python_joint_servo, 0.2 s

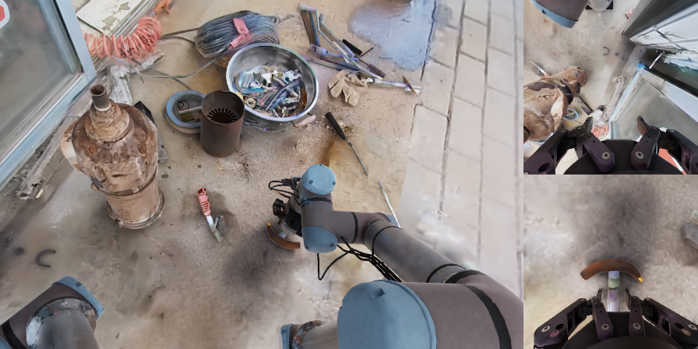R joints 88 -88 140 -141 -89 31, 360 -263 12, 0 0 -100, 53 85 0, 47. L joints -46 -53 -111 -86 71 43, 371 436 414, 47 0 -88, 3 100 1, 88. Camera 3 4 999, 46 -17 -87, -4 -98 17
right.servo_j([1.533, -1.540, 2.442, -2.468, -1.561, 0.536])
right.gripper.move(0.047)
left.servo_j([-0.796, -0.922, -1.932, -1.499, 1.240, 0.756])
left.gripper.move(0.088)

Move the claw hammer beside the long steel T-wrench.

right.servo_j([1.533, -1.549, 2.437, -2.455, -1.561, 0.536])
right.gripper.move(0.007)
